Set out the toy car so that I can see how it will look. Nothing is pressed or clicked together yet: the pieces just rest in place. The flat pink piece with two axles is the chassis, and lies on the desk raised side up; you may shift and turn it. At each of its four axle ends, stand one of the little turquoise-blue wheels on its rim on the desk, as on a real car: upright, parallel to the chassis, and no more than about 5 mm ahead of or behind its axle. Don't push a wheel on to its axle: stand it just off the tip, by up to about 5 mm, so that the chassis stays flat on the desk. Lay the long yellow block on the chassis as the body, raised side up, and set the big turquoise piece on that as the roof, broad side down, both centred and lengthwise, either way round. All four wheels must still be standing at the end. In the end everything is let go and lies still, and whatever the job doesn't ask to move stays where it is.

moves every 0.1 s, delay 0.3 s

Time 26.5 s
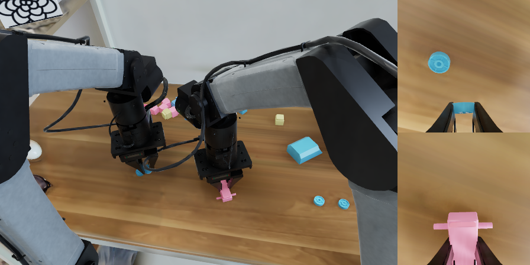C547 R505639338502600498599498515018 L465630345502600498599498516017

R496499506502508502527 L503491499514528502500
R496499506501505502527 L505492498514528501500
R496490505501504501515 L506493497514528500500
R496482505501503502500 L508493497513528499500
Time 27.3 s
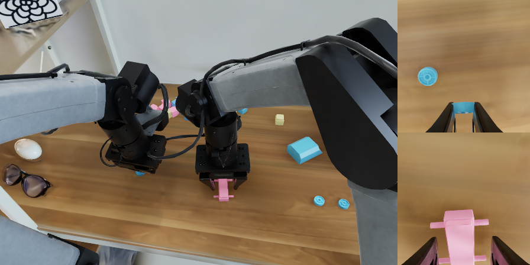C547 R505637338503600496600497496044 L466628344509597522595499468017

R511463505499492506500 L521496493511529493500
R517466503497488507500 L522496493510529492500
R525474499495484506500 L523496491510528492500
R529480498494482507500 L523496492509528492500
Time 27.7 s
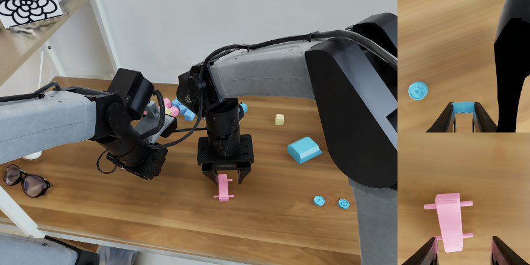C547 R509631338506599491600494497044 L470629343520593529584499446017

R520484500497484506500 L519495493507522493500
R523488496496484505500 L519495493507521493500
R529492492494483504500 L520496493508522492500
R526493492495485504500 L518495494507519492500
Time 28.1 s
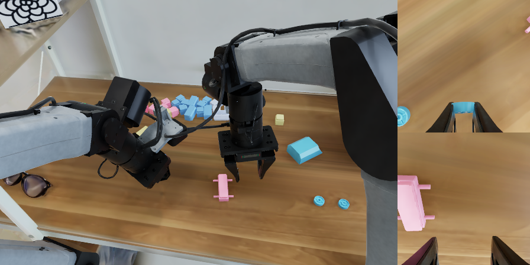C547 R520627337506598480600496508044 L475629341534590529569498428017

R530495492495485503500 L518495493506520491500
R533496491494483502500 L519495494507521491500
R529496491495485501500 L516496494506518492500
R532498493496485500500 L518499492505520491500
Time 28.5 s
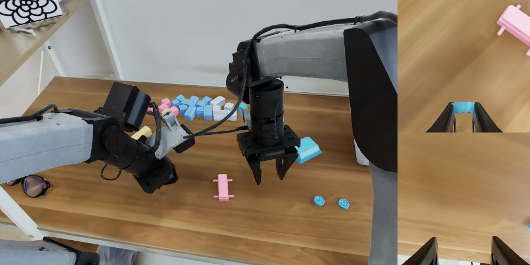C547 R529628334507596472598499520044 L479630339544586527556497417017

R533500493495484499500 L519500492504522490500
R527498494496487499500 L515499493503518491500
R525499495496487498500 L516498492504519490500
R523501494496487498500 L517497493505520489500
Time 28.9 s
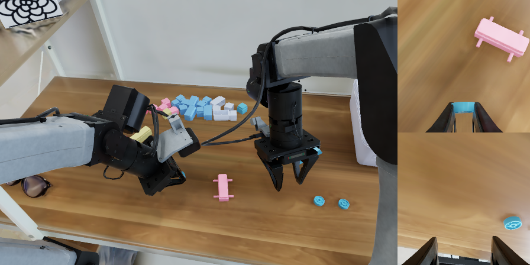C547 R539630331510593464595501531044 L484630338555580522541497409017

R521502494496489498500 L515498493504518491500
R519504495496491498500 L515498492503518490500
R516505496497492498500 L516497495504518490500
R514507496497493498500 L516496496504517490500
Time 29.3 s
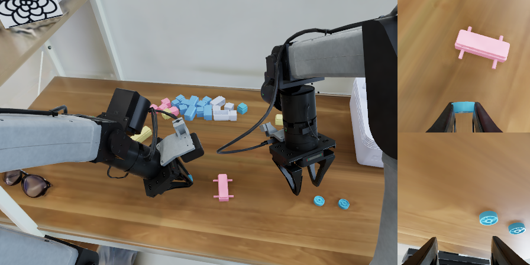C547 R546630330515591461592501539044 L487632336564576513525496403017

R510506498498494498500 L513492499505514491500
R508504499498495499500 L513490502506512490500
R506504499499495499500 L513490505506512490500
R506504499499496499500 L514491505505513490500
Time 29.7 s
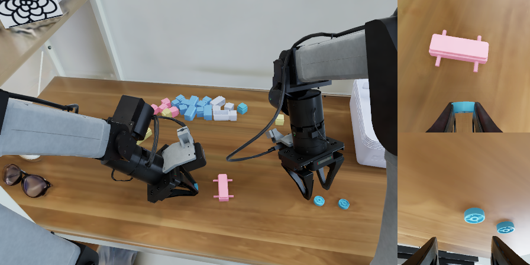C547 R550632329519589459590501544044 L490634333569572503511493401017

R506504499499496499500 L514491505505513490500
R506503499499497499500 L513490504505512491500
R505502500500497499500 L510489504505508492500
R503502500 L508488505505506494500
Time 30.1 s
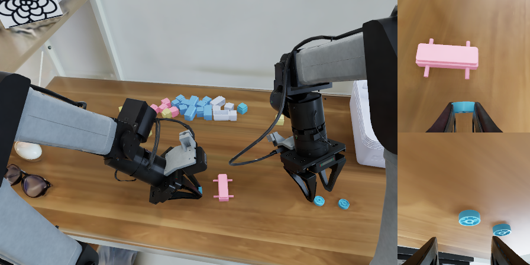C547 R551633329520589459589501546044 L492635332573568496501493400017

R502501500 L507488505504504495500
R502501500 L506489506504503496500
L506490505503502496500
L506490505503502496500
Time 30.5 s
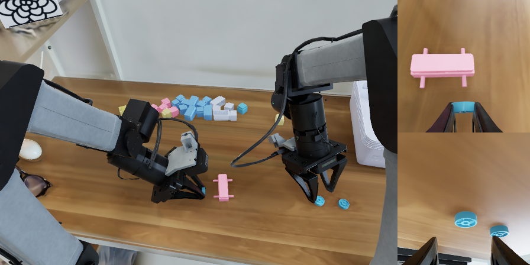C547 R552633328521589459588501547044 L493635332575566493496494400017

L505492504502502497500
L503494503502502498500
L502497501
hold
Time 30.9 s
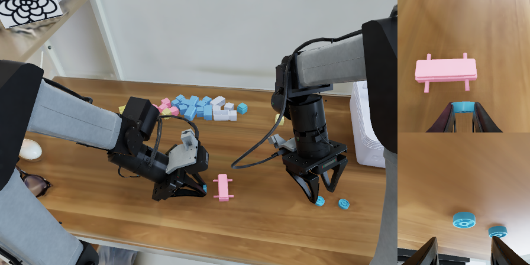C547 R552634328522588459588501548044 L494634333577564493494496400017

hold
hold
R500503499 L501504497500498500500
R500506498 L503507495
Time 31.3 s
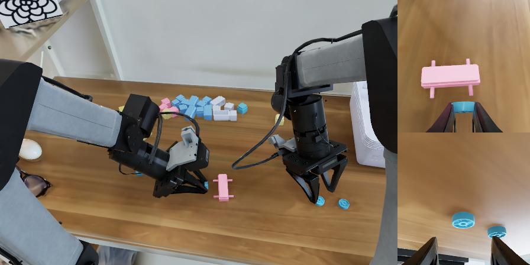C547 R552634328522588459588501548044 L495633334577563493493498400017

R500506497 L502508493499497500500
R500506498 L501511488496497501500
R500506499 L501512489496496502500
R500505499 L500511490496497502500
R500506498 L500511490496497503500
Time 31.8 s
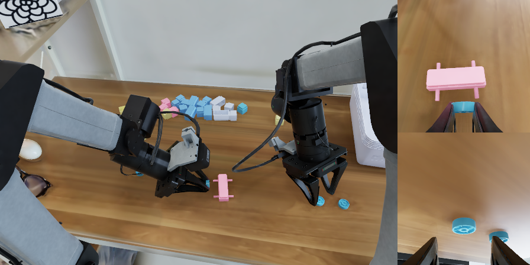C547 R553636328522589460588500548044 L496633335579562496495501400017

R500506499 L500512492497498503500
R500505499 L500512492497498503500
R500504499 L498513493496498503500
R500503499 L497513492496498504500
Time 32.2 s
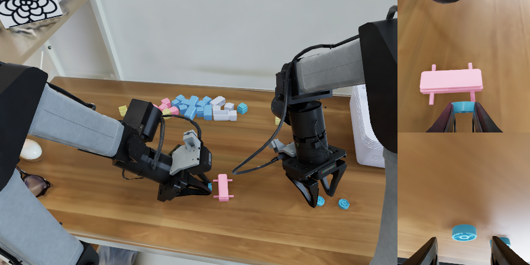C547 R553637328522589460588500548044 L497634334579561497495501400017

R500502499 L497511492496499503500
L497510493497499503500
L497510493497499503500
L497509494498498503500
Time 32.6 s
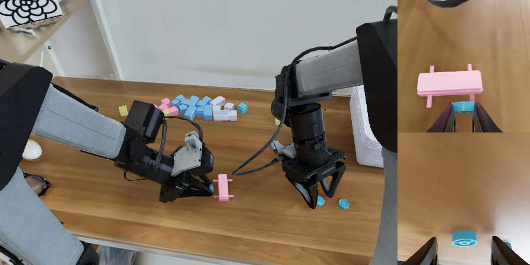C547 R553638328522589460588500548044 L498635334579561496495500400017

L498507495498499503500
L498505497498499502500
L499503499
L499502499
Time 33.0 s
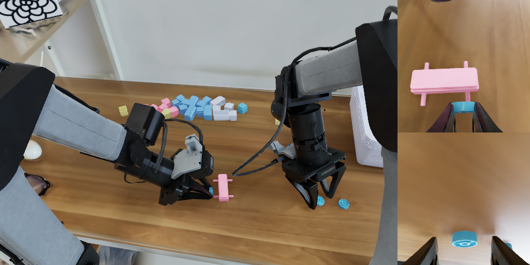C547 R553638328522589459588500548044 L497637332578562496496498400017

hold
hold
hold
R500500500499500500468 L499500499500500500518
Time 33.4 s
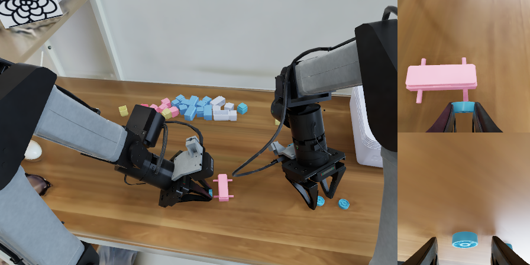C547 R553638328522589459588500548044 L497637332578563496496498400017

R500500500500500501468 L500500499500500500518
R500500501500500501484 L500500500500500500510
hold
hold
hold
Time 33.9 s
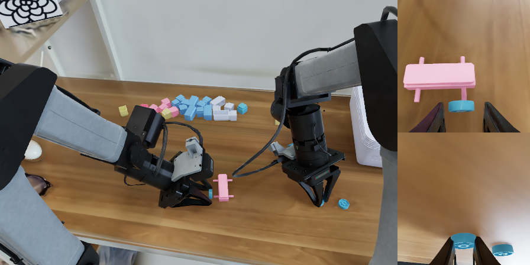C547 R553639328522588459588501548017 L497638332578563495497497400034

R500498501500500500506 L499498501
R500496501 L498498501501499500500
R498492501503498502500 L495496501501498500500
R496489502506496504500 L492494502501496500500
R493483503511493507500 L488491502501495500500
R490477504515490509500 L485489504502493500500
R487478504518488511500 L487486506502495503500
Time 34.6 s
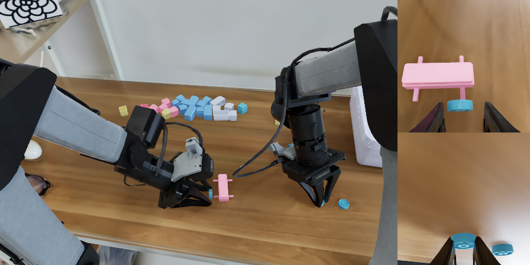C547 R553638327522589459587501550017 L496638331577563495497496400034

R483482503518486513500 L490485507502497506500
R480487500516484514500 L490482512504498511508
R478489500515483515500 L491475521508499514508
R477491500515483516500 L488477524510501518506
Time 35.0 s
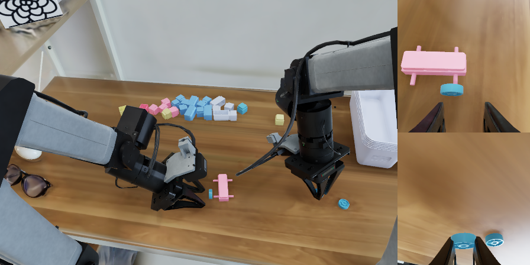C547 R551633330517596478582499558017 L492636328575566495501490400034

R476492499514483516500 L485481525510502520500
R475494498513483517500 L482487524510503522500
R474495499513483518500 L480490524509504523500
R474495499513483519500 L479493523508504523500
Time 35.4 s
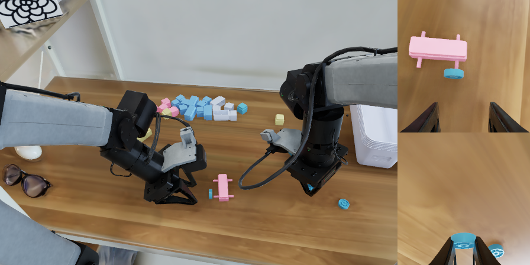C547 R546631331505600496572499569017 L488631331561579494505489401043

R474494498512483520500 L478496523507504524500
R473494498511482520500 L477497522507504524500
R474495498511483521500 L477497522507504524500
R473495498511483522500 L476497522507504524500
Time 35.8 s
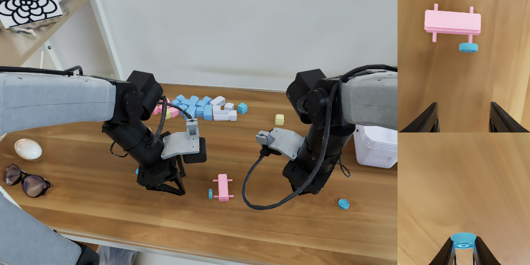C547 R539631332487599510560499580017 L481629334541591494504492400043

R473494497510483522500 L476497522506503525500
R472493497510482523500 L475497522506503525500
R472493498509482524500 L475497522505503525500
R471492497509482525500 L474497522505502525500
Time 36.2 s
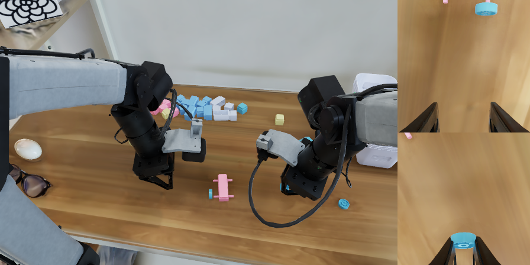C547 R533631333467593518548500588017 L475630338518598494503494400043

R470493496508482525500 L475497522506502525500
R470496494506482525500 L475497521506502525500
R471496494504482526500 L475496521506502526500
R472496494504482525500 L475499521505501525500
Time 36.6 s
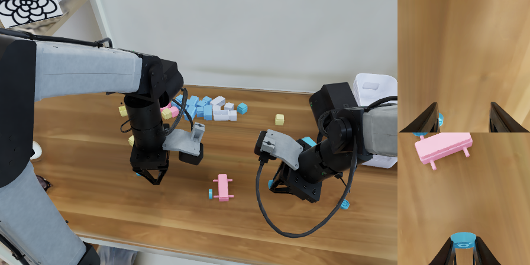C547 R526631334445581520533499594017 L467631342493600494500494400043

R474495494504484524500 L478500521506501523500
R477493494504487521500 L482500518506501519500
R480494494502489518500 L487498515505501514500
R483495495501491515500 L491497513505500510500
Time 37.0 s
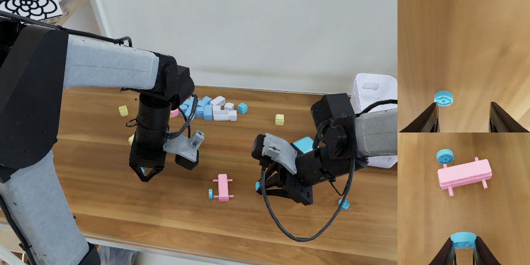C547 R518632334426566512517501599017 L460633345467594495499494400043

R485496496501493513500 L494497512504500507500
R485495499502494512500 L495497511504500506500
R486495498502494512500 L496498511504501506500
R486497497500494512500 L496499511504501506500
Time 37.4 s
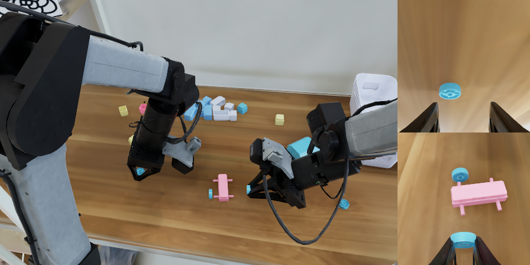C547 R515633333418557507510502600017 L457634346459591496499495400043

R488495497500495510500 L498498510503501504500
R491493497500496507500 L499497510503500503500
R492491499501497506500 L500496510504500502500
R493492499501497505500 L501496510504500502500
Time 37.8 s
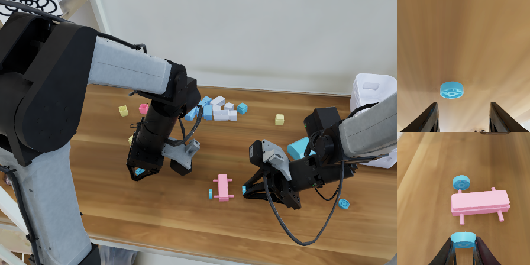C547 R513634333414551504506503600017 L456635347455589496499495400043

R493492499501497504500 L501496509504500501500
R494493500501498504500 L501496509503501501500
R495493501501498503500 L500496507
R496495501 L500498505
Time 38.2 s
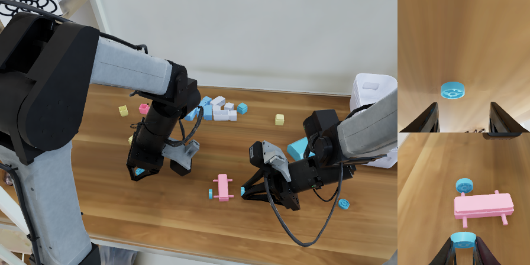C547 R512634333413549503505502600017 L456634347454589497499496400043

R497496502 L500499502
R499498501
hold
hold
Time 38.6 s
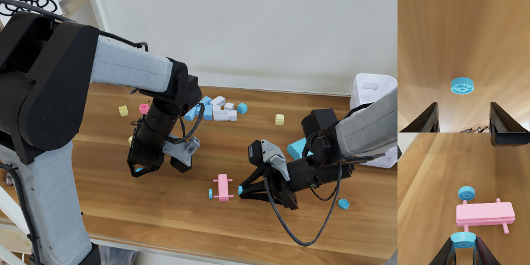C547 R511632333412547502503501600017 L456634349454589499499498400043

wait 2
R500504502 L501504500
R499507502 L501507500
R499509501 L500507499
R498510500 L499508499
R498510500 L499508498
R499509498 L498508496
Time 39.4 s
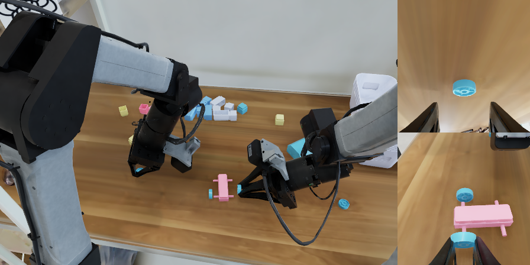C547 R510633334411546502502500600017 L456635350454589499499499400043

R499509497497500499500 L498508495
R498509497 L497508494
R498508498 L497508493
R499507498498500499500 L496508493
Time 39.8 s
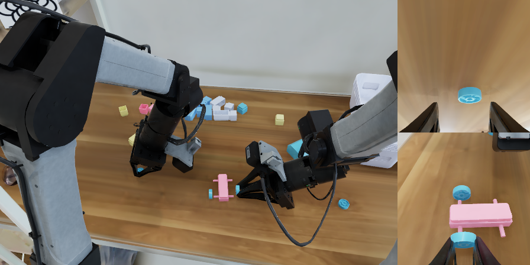C547 R510635334411546502502499600017 L457636351454589500499500400043

R500506497 L496507492
R500505498 L496507492
R500504498 L496506491
R500504498 L496506491
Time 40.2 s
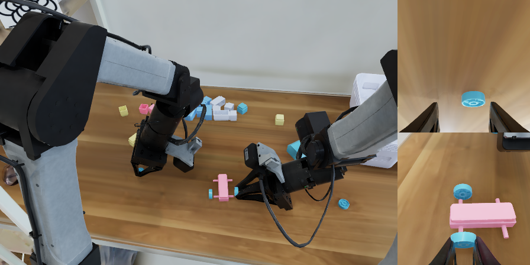C547 R509636334411546501501500600017 L457636351454589501499500400043

R501504498 L497504494
R501504498 L498502497
R501503498 L499501498
R501503498
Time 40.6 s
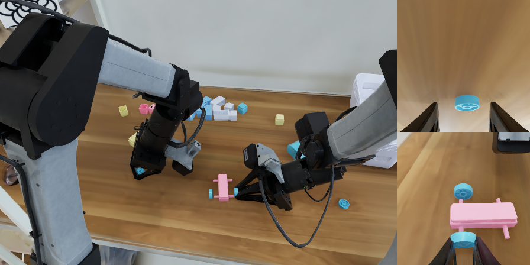C547 R509636334411546501501500600017 L456638349453588499499498400043

R501502498
R501502498
R500502498
R500502498
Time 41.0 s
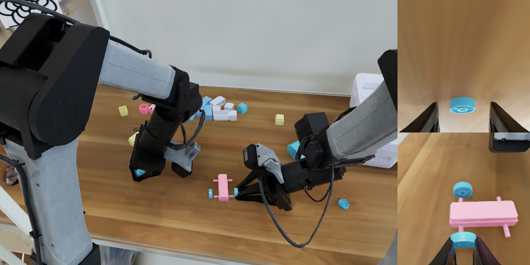C547 R509637334412547501501500600017 L456638349453588499499498400043

R500501498
hold
hold
hold
R500500499500499501518 L500500501500500500469
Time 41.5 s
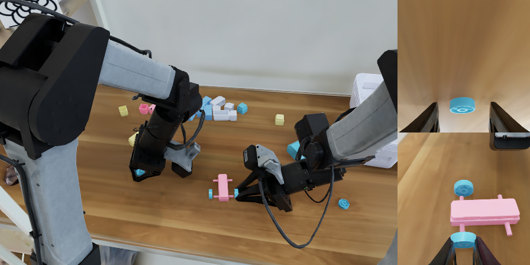C547 R509637334412547501502501600017 L456638349453588499499498400043

R500500499500499501518 L500500500500500500469
R500500500500499500510 L500500500500500500484
L500500500500499500495
L500500501500499500495
L500500500500500500495
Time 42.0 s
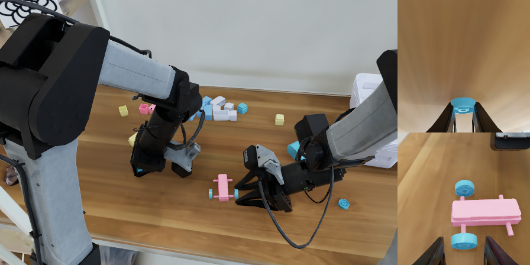C547 R509637334412547501501501600033 L456638349453588499499498400017

R502499502500501500500 L501498501500500500505
R503498502 L501497500
R506497502500503500500 L503492500500499496500
R509496502500504500500 L505488501501499492500
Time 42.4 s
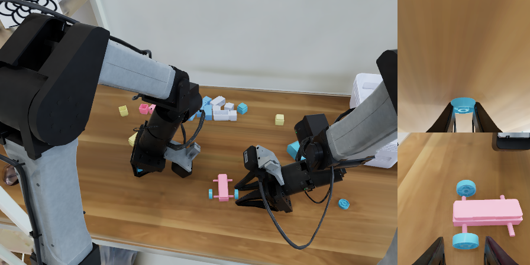C547 R509637333412547500501501600033 L456638349453588499499498400017

R513494502501506500500 L509482501501499486500
R517492502501508500500 L513476500501500481500
R516489500501506496500 L515477499500499477500
R513485500501503492500 L518481497500499474500
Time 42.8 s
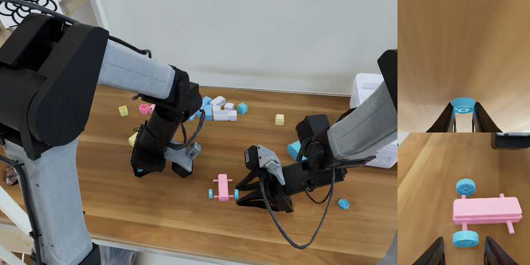C547 R510637334411546502503502600033 L457637349457590499498498400017

R513480502503501486508 L521487496499500473500
R515477508506500482508 L523490494498500472500
R520478513509499478506 L524494493498500472500
R525483512508499475500 L525495492498500471500
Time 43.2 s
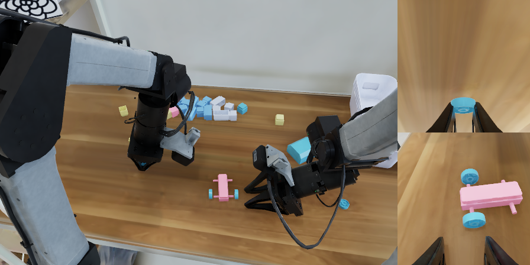C547 R514635330415552501507510599037 L461631349477597499499499400017

R528489509507498473500 L526494492499500471500
R530492508507498472500 L527494493499500470500
R531494508507497472500 L527494493499500470500
R531494507507497472500 L527493493499501470500
